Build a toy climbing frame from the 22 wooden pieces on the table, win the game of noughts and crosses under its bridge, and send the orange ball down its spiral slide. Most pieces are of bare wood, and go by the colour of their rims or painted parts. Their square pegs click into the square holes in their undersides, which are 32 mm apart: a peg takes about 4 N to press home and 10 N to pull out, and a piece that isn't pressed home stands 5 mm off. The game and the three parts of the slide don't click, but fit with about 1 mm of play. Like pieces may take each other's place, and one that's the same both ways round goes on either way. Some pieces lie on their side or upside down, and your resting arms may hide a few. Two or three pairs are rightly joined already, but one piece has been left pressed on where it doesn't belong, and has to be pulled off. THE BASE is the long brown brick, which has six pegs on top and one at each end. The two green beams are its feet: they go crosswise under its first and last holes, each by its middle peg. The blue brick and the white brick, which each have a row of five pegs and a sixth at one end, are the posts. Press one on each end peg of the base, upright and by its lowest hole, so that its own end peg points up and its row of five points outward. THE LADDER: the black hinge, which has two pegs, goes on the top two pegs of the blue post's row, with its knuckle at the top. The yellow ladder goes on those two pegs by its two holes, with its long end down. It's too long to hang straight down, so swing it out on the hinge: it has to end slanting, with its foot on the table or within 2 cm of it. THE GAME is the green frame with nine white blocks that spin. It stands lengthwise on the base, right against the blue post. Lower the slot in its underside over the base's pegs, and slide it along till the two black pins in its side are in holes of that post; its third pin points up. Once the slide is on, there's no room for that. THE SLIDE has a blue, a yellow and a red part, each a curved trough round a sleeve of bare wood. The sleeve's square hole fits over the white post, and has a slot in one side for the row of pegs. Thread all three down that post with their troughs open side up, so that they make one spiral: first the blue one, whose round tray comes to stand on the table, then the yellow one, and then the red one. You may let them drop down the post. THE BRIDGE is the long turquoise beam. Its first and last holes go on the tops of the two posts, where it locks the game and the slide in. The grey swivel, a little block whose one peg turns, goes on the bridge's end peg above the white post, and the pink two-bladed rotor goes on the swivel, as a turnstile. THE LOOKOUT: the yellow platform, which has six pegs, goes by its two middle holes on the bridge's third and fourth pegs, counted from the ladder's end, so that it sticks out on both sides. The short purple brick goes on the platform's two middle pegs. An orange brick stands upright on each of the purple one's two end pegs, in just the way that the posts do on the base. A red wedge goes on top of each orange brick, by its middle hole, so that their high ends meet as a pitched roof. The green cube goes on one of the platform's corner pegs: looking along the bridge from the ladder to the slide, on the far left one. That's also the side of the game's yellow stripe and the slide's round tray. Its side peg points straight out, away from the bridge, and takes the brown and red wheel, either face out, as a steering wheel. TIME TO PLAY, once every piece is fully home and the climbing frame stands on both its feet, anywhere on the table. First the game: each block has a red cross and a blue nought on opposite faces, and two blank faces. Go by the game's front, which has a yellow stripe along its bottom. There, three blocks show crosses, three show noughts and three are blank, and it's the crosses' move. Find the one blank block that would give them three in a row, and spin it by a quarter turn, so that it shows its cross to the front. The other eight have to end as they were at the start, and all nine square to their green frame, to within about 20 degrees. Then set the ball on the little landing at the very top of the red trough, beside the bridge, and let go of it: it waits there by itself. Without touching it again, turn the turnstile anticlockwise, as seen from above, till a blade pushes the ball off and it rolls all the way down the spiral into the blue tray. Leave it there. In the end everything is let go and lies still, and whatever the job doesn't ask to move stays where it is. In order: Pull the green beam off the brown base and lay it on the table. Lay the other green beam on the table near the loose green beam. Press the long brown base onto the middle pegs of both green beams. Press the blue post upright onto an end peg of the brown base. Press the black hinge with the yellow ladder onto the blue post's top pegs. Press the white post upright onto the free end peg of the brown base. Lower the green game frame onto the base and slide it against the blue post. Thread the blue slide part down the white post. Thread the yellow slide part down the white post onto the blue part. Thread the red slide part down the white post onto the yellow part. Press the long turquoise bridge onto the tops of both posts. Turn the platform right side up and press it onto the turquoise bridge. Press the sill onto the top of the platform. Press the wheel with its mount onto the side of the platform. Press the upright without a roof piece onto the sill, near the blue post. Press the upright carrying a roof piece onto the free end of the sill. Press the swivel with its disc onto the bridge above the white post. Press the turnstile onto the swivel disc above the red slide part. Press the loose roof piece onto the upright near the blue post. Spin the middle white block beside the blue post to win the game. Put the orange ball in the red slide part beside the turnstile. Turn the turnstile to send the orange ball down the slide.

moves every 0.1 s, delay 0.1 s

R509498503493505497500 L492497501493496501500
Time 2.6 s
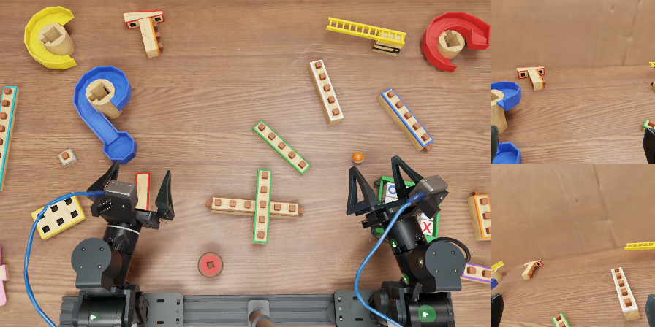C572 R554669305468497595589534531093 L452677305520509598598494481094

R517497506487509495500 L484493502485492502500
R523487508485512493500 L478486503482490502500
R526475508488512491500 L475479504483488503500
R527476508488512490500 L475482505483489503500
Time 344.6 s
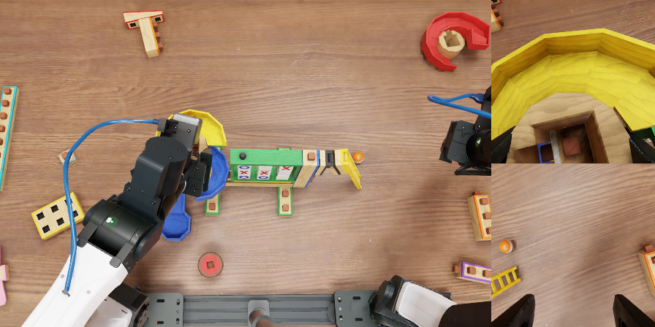C572 R594674312509596527595499469052 L474674314521566572597498474063

L497514499496499503490
L497514499496499503490
L497514499496499503490
L497513499496499502490
L497514499496499503490
L497514499496499503490
L497513499496499503490
L495497501499498503490
L494481503502498503490
L495485503500498503490
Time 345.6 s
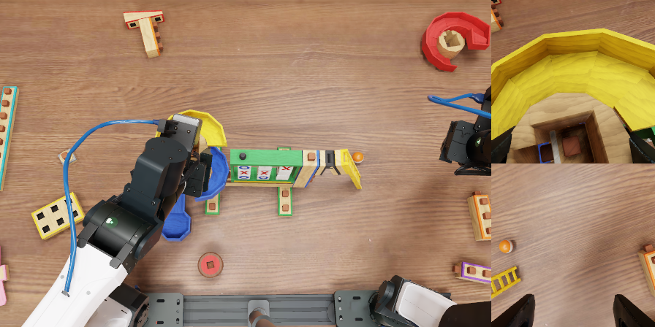C572 R594674312509596527595499469052 L474674314521566572597498474063

L498490504500499501490
L499494503
L499496502500499500490
L499500502
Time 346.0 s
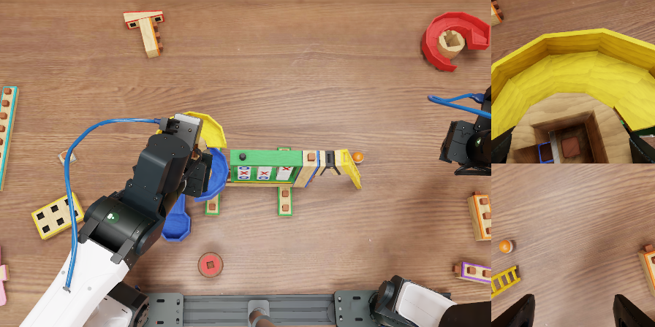C572 R594674312509596527595499469052 L474675313519569570597499474063

L499503502
L499506502
L498508502
L498508502
L499508502
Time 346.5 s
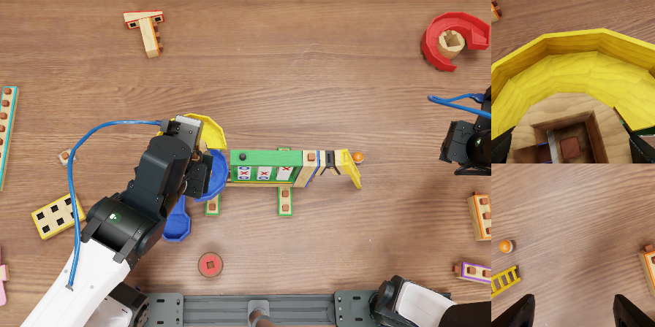C572 R594674312509596527595499469052 L474677313519569569597499474063

L498506502
L498503502
L498500502
L498500502
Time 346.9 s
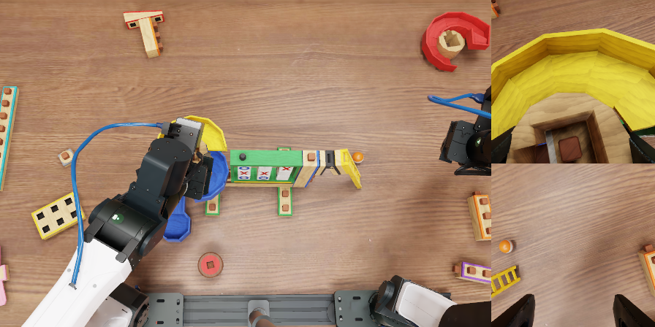C572 R594674312509596527595499469052 L474679313519569569597499474063

L498499502
L498499502
L499499502
hold
hold
L499498501
L500498501
L500498501
L500498501
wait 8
L499499501500500500523
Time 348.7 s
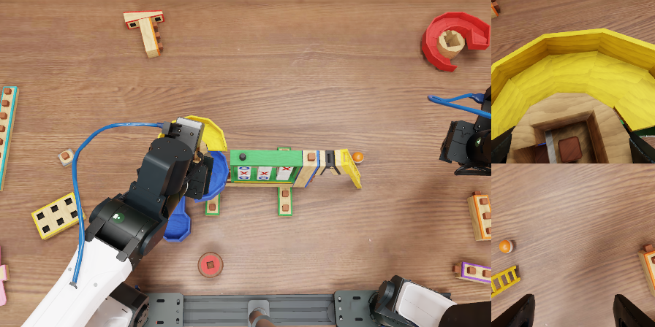C572 R594674312509596527595499469052 L474680314519570569597499475063

L499499501500500500523
L500499500500500500519
hold
hold
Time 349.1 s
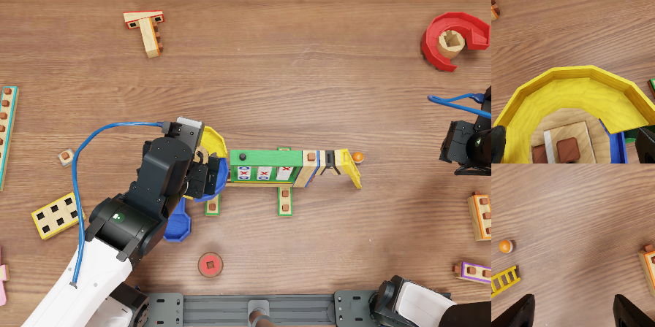C572 R594674312509596527595499469052 L474679314519569570597499474084

hold
R504500515502496499500 L497489494501499500500
R507500529503492498500 L496478489503499499500
R510499542505489498500 L495465487506499498500
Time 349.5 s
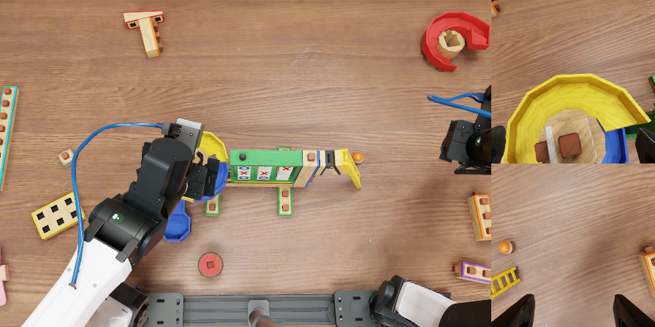C572 R595674314510596528595499470052 L473679312519570569597499475084

R506496532504491499500 L498470492506499498500
R505496532504489499488 L488478493502495500500
R506497538505488498488 L477487491497492502500
R507500543505486498494 L471485491496490502500
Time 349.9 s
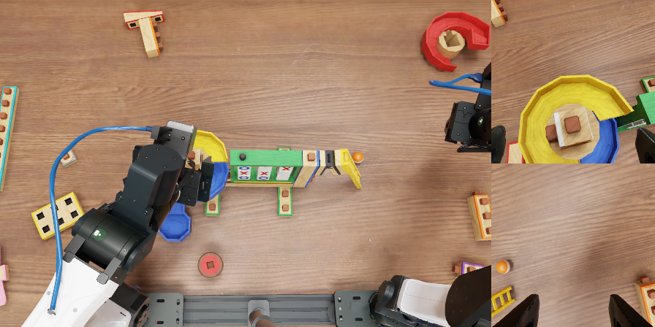C572 R598675324509595531598498478044 L471671308519569570597498475084

R506504543504485498500 L468488500495489502500
R505505544505484498500 L467496506492489503500
R505504544506485498500 L469503508490490504500
R504506543505485498500 L470506507489491504500
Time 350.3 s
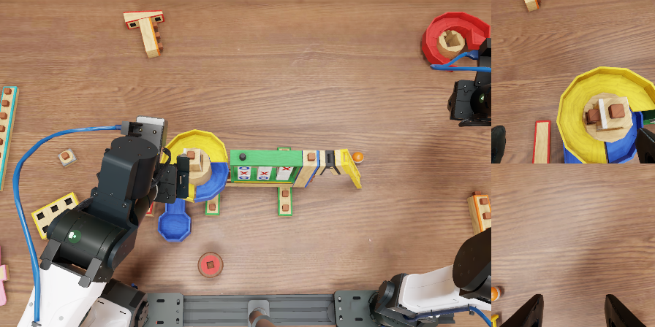C572 R601677336508593535599496489041 L461667308509572568599499488084

R504508544505484497500 L469503507489492503500
R504509543505485497500 L468500506491492502500
R503512542505485497500 L468499506491492501500
R503513543505484497500 L466500504490492500500
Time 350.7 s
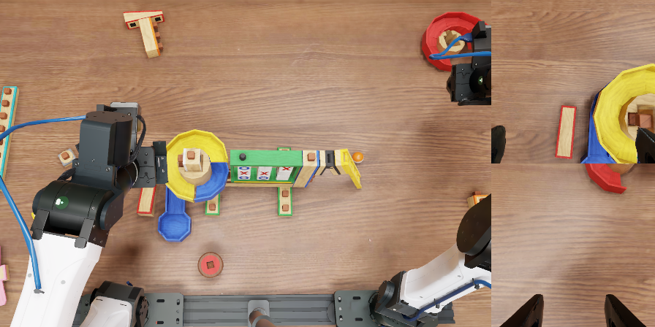C572 R605682351505591540600493503041 L448670310496583556600502504084

R502513542505484497500 L467501505490492500500
R501516541505484497500 L466503504490493499500
R500518541505484497500 L464505503490493498500
R499518540505484497500 L465506502490493498500
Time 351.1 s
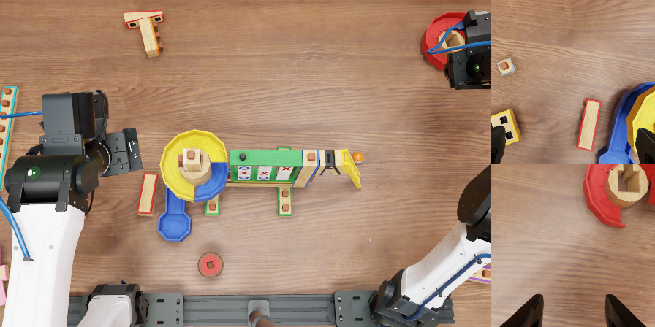C572 R608688363503590544598489516041 L435671312490589545598502518084

R499521539505484497500 L465506499490493496500
R498522539506484497500 L463506497490493495500
R497522537505484497500 L463506497491493495500
R497522532504485497500 L479504499495497497500
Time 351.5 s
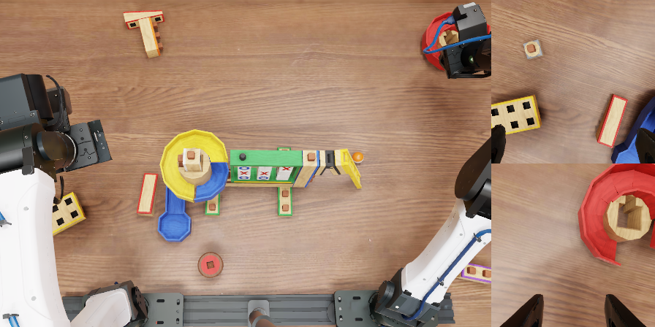C572 R610696375501587549595484527041 L422673311489594533595500531084

R497519528504487497500 L493502500498501498500
R497516523504489498500 L501500500499503499500
R496513520504490498500
R495508516503492499500
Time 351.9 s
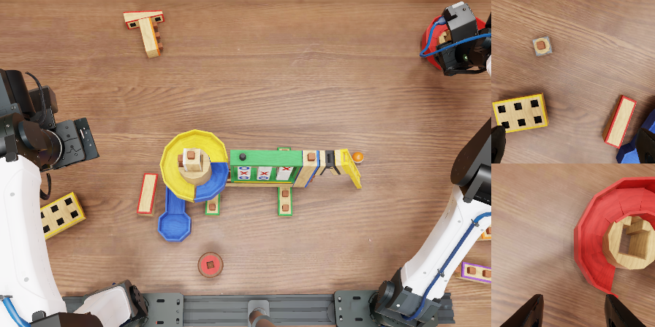C572 R612703382499586550591480536041 L418674311490595530594499533084

R495507513502495500500
R495507512502496501500
R495509511502497501500
R495510510501497501500
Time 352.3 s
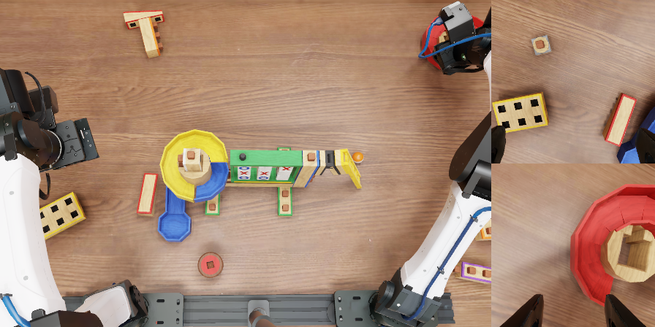C572 R612705384498586551589478539041 L418674311491595529595499532084

R495510510
R495509510
R495507509
R494505507
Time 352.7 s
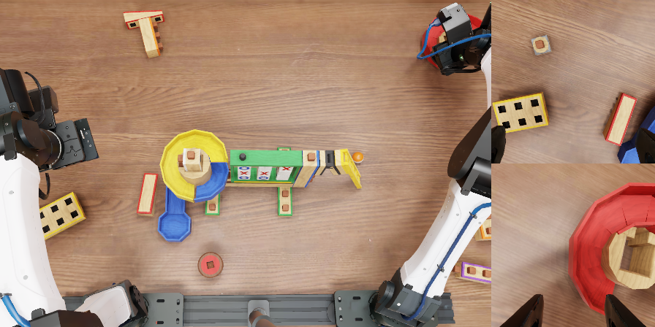C572 R613708385498586551589478539041 L418674311491595529595499531085

R494503507
R494502506
R494502506
R494502507
R494502506
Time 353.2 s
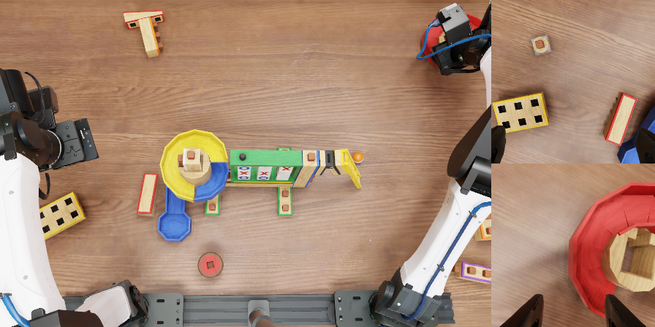C572 R613709386498586551589479540041 L418674311491595529595499531085

R494501504
R496500502
R498499501
hold
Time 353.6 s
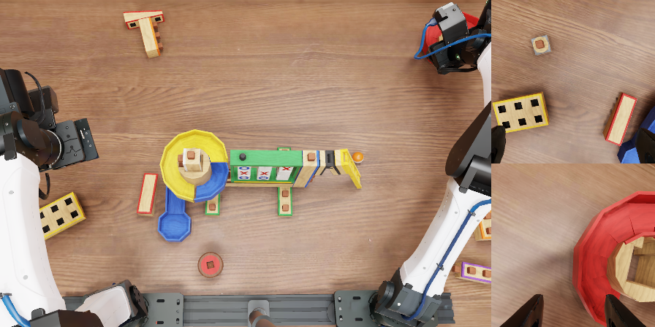C572 R611709387496586552589479541041 L418674311491595529595499531085

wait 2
R501507508500502500500
R502513513
R501515512
R501518508498503501500
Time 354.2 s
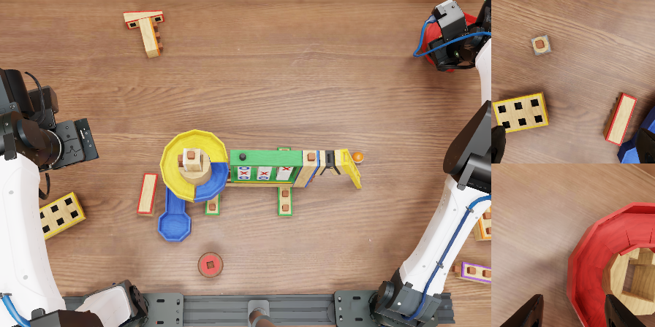C572 R611711390496585553588478542041 L418674311491595529595499531085

R501515507499503501500
R502512506499503500500
R501509503499503500500
R502508503499503500500
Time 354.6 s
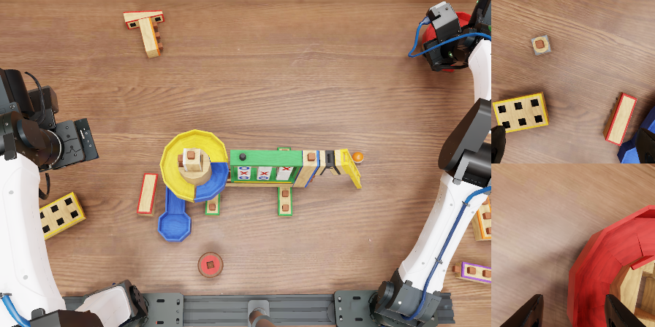C572 R611715393496585552588479542041 L418674311491595529595499531085

R502507503499503500500
R503508504499504500500
R502510503499504500500
R502511503499503500500
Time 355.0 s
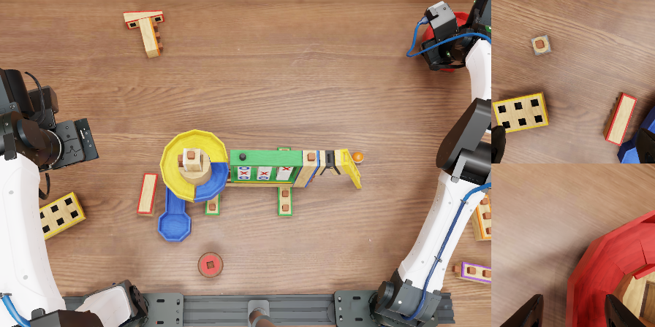C572 R611717394496585553588479542041 L418674311491595529595499531085

R502509502499503500500
R503506501499503500500
R503503500499503500500
R503501500499503500500
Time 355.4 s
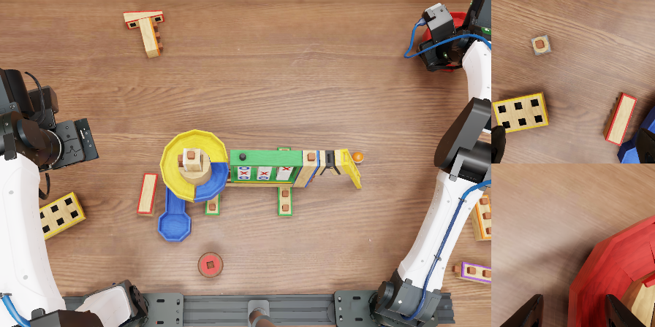C572 R611719395495585553588479542041 L418674311491595529595499531085

R502501499499503500500
R502503498498503500500
R502504497498503500500
R501503498
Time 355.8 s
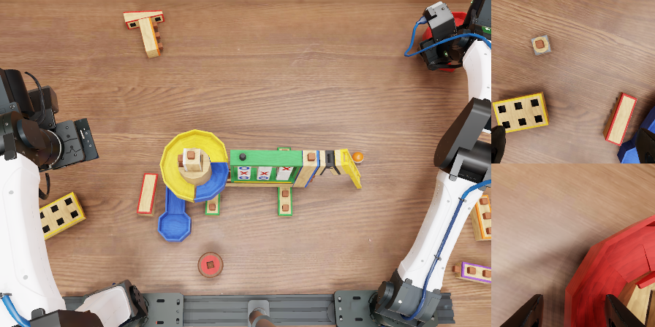C572 R611719396496585553589479541041 L418674311491595529595499531085

R501502498
R500502498
hold
hold
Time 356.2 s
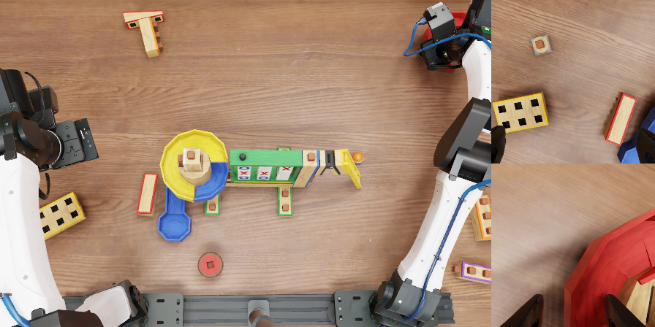C572 R611719395497585552589479539041 L418674311491595529595499531085

R499501499500500500460
R499501499500500500460
R499501499500500500485
hold
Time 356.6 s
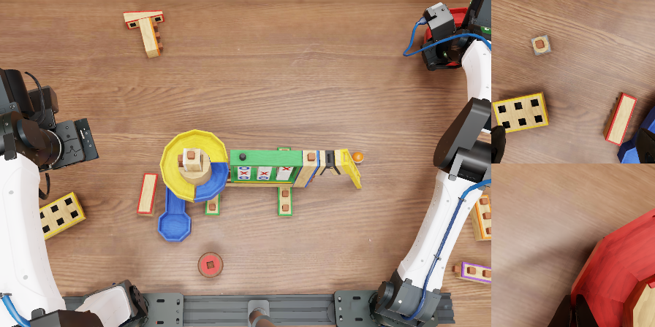C572 R611720395498585552590479539003 L418674311491595529595499531085

hold
hold
R500497501
R500496502
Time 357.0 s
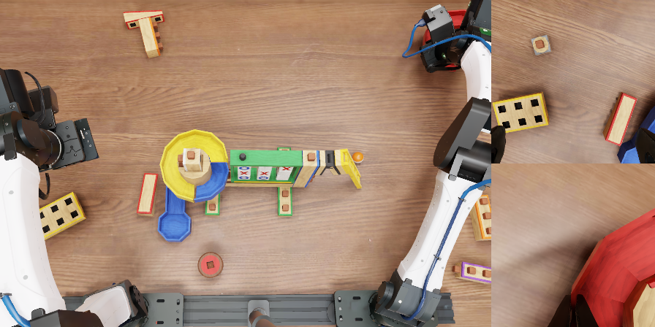C572 R611721394497586551590479539003 L418674311491595529595499531085

R500495502
R500496501
R500496501
R500496501
R500495501
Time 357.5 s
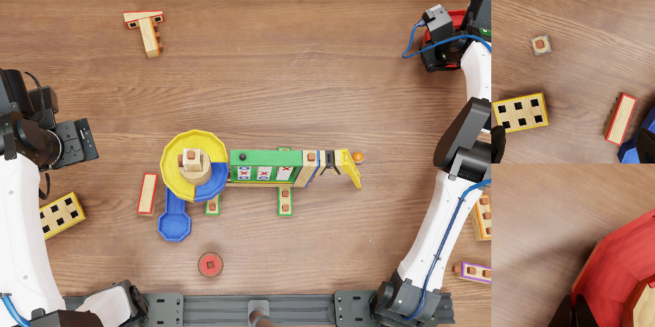C572 R611721395497586552590479539003 L418674311491595529595499531085

R500495501
R500495501
R500496501
R500496501
R500496501
R500496501
R500496501
R500496501
R500496501
R500496501
R501496501
R501496501
R500496501
R501496501
R501496501
R501496501
R501496501
R501496501
R500477501
R500457501502499499498
R487459500503496500498
R473468498503492501498
R463488492500490502498
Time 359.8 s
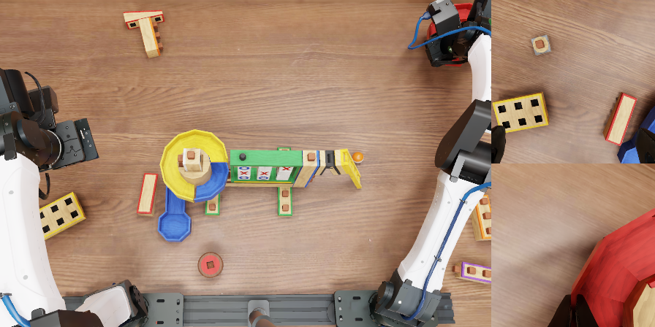C572 R610714393496586550590481540003 L418674311491595529595499532085

R454507487496488503498
R453517485495488503498
R459515486496489503498
R460509485497489503498
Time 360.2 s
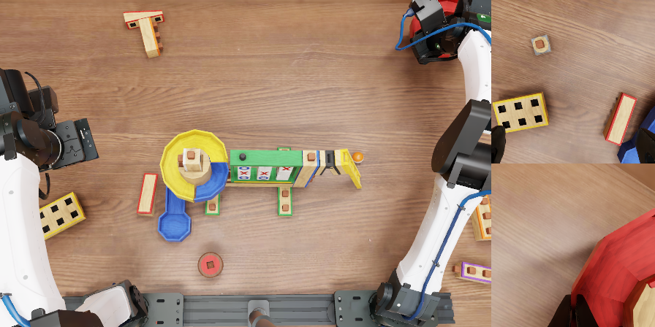C572 R596707391488586550585482550003 L418674311491595529595499532085

R460504483498489502498
R461504482498490502498
R460506479497489503498
R460509477497489503498
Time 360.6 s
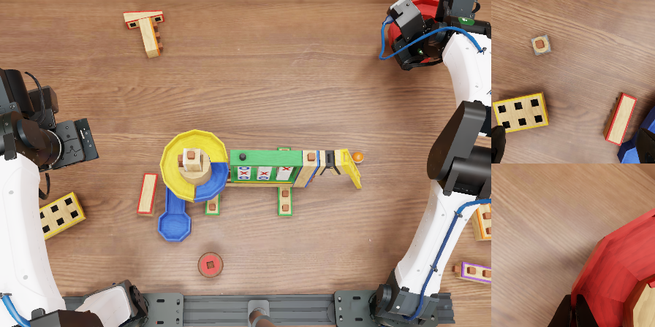C572 R583706387481586548579484559003 L418674311491595529595499532085

R463511476497490503498
R462511474496490503498
R462511472496489503498
R464510473496489502498
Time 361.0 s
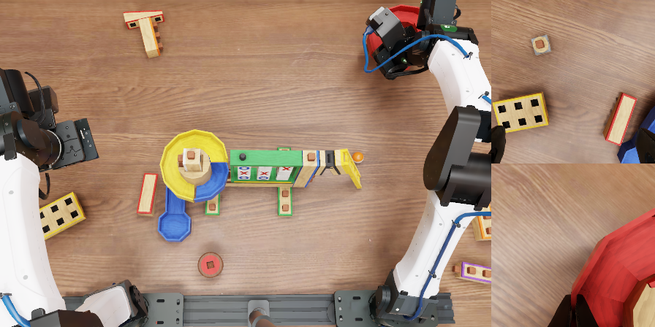C572 R571705380474586544573488567003 L418674311491595529595499532085

R465511471497489502498
R465512469497489503498
R467513468496490503498
R467513466496490503498
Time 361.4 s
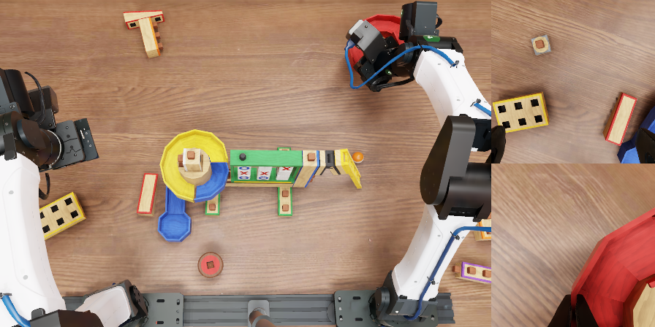C572 R560705371468586540565490575003 L418674311491595529595499532085

R468513464496489503498
R470513464496490503498
R471514464496490503498
R471515462495490503498
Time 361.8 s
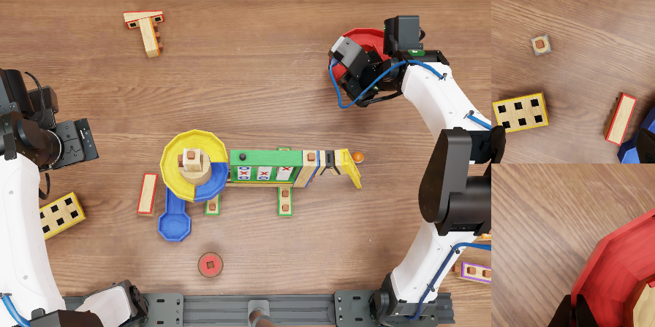C572 R550705362462586535558493581003 L418674311491595529595499532085

R473516462495490502498
R478522468496491502498
R484526475496493501498
R489529479495495501498
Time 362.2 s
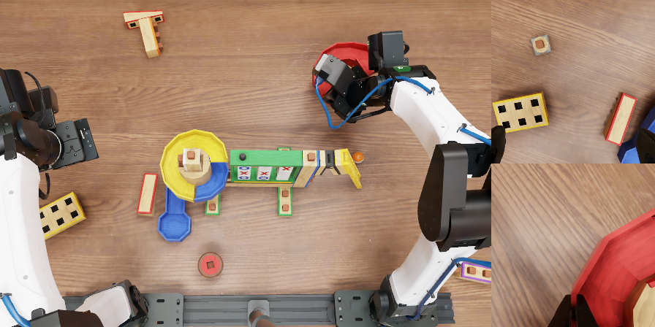C572 R542706353458586530550494586003 L418674311491595529595499532085

R492526482495497501498
R495525487496498501498
R497526490496499500498
R498526491495499500498
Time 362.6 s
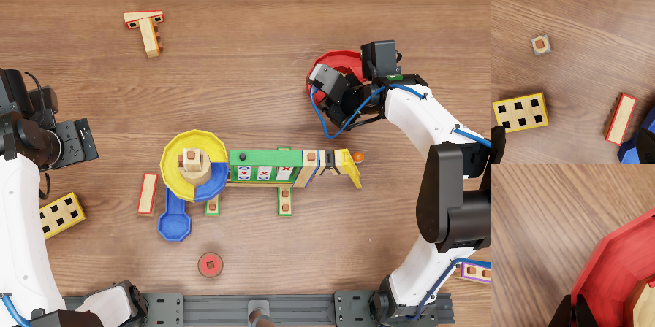C572 R540710351457585529548494588003 L418674311491595529595499532085

R499529490494499500498
R500532489493499500498
R500535489493500500498
R500538487492500500498
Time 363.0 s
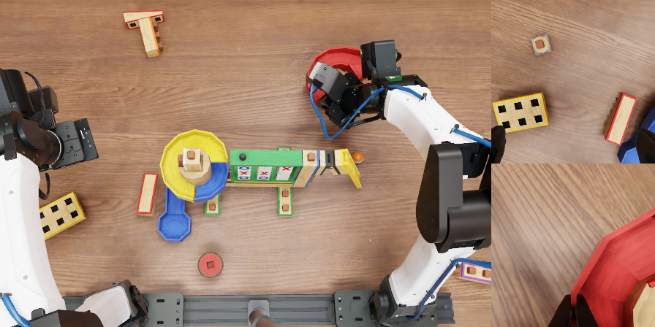C572 R540709352456584531548492587003 L418674311491595529595499532085

R500537486491500499498
R500534485491500499498
R500532486491500500498
R500531486491500499498
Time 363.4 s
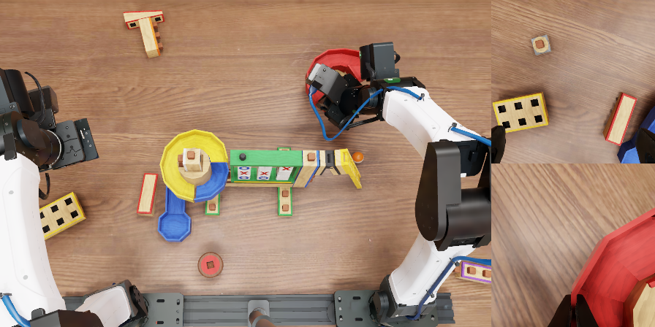C572 R540711352456584531548492587003 L418674311491595529595499532085

R500531486492499499498
R500531486492499499498
R500526488493500500498
R500515493496500500498
R500504499
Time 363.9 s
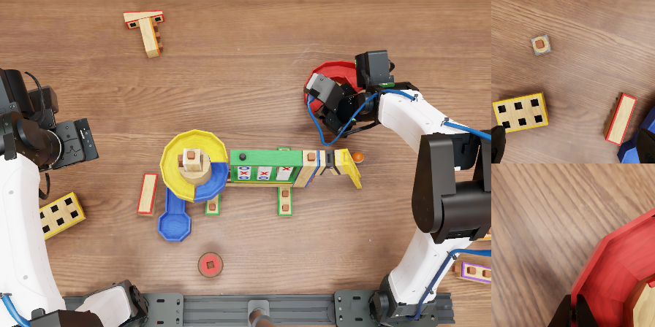C572 R540718349457587525548498588003 L418674311491595529595499532085

hold
hold
R500500500500500500531
R500500500500500500531
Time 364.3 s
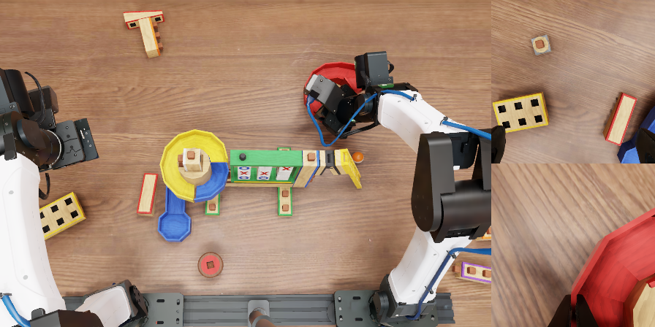C572 R540719348457587525548498588009 L418674311491595529595499532085

R500501500499500500519
hold
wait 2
R507484500501501500500
R515468501503502500500
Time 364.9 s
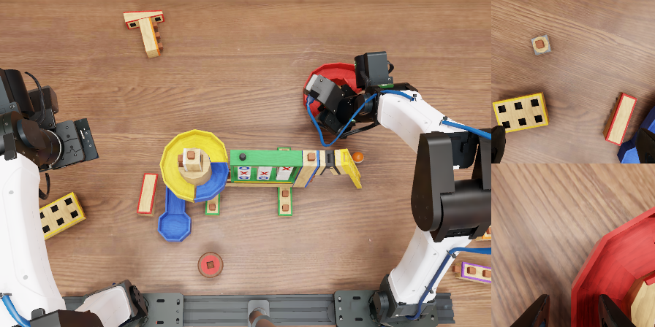C572 R540719348457587524548499588033 L418674311491595529595499532085

R519454506505502497500
R522441513507502493500
R515449514503501488500
R510465509497501484500
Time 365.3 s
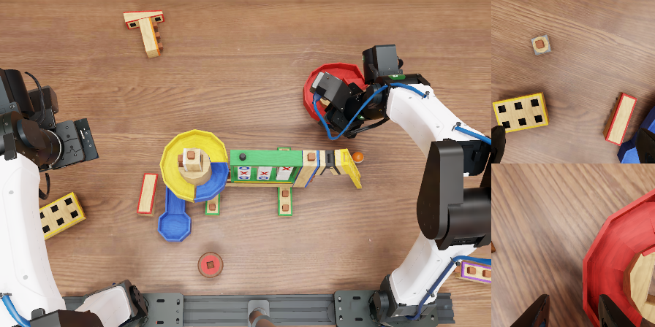C572 R543711345460590519548503587033 L418674311491595529595499532085

R509477504495501482495
R507484502495500482495
R507496503498501487500
R507503507501502491500
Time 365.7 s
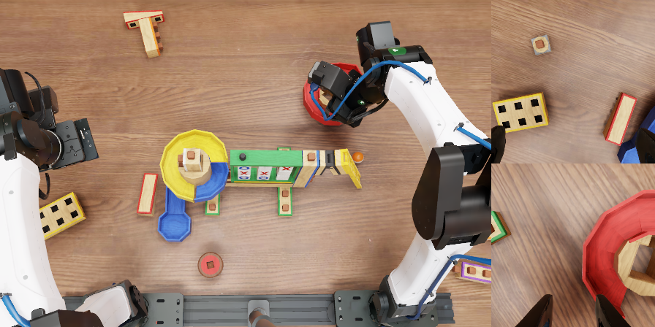C572 R544703344473596511547503588029 L418674311491595529595499532085

R506506506501502495500
R504507506501502496500
R503507505501502497500
R502508504
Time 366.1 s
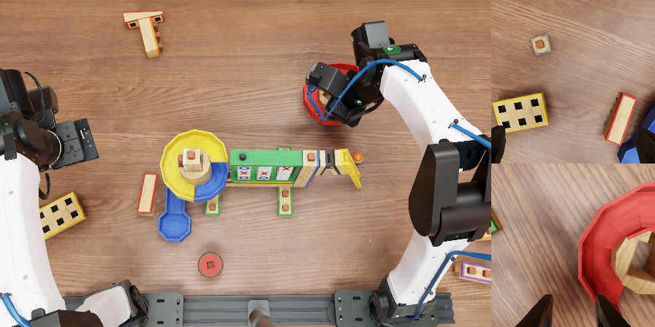C572 R545705345477597510547502588029 L418674311491595529595499532085

R502508502
R503507500
R503506498
R504506498499502498500
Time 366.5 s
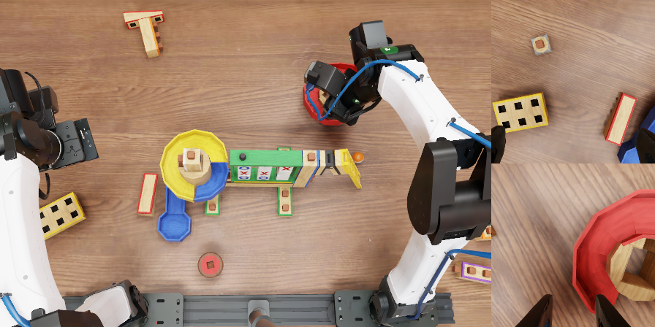C572 R544706346477596512546500589029 L418674311491595529595499532085

R504506498
R504506498499502498500
R504504498
R503503499
R502501499
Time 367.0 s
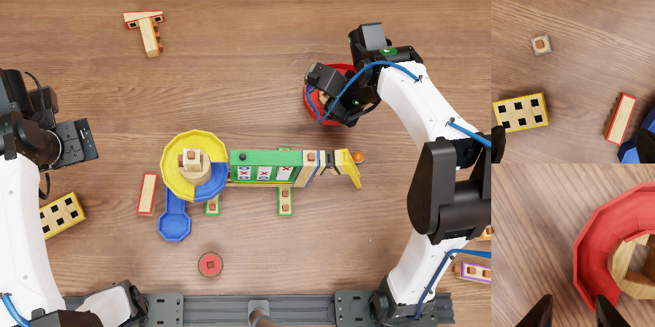C572 R545707346478597512547500588029 L418674311491595529595499532085

hold
hold
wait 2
R497509502
R495516504
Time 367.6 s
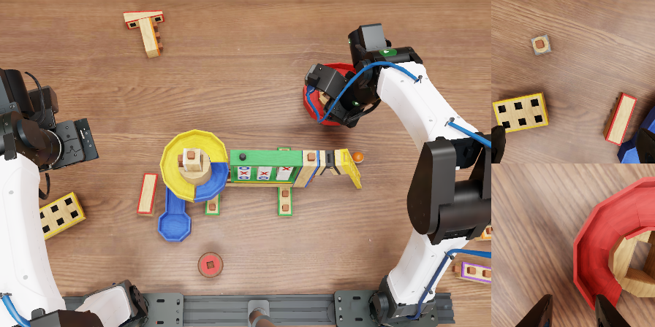C572 R545707346479597512548500588029 L418674311491595529595499532085

R495517501
R495518499
R495515500
R495514500
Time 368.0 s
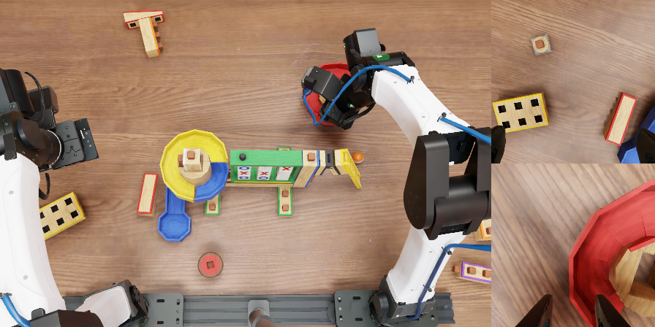C572 R544712347478597512548499588029 L418674311491595529595499532085

R497510498
R497508499
R497508500
R497510500
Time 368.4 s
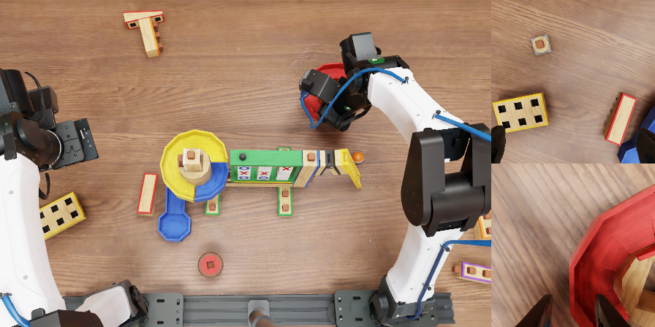C572 R543715347478597512548499588029 L418674311491595529595499532085

R496511499
R496511499
R497507499
R498504498
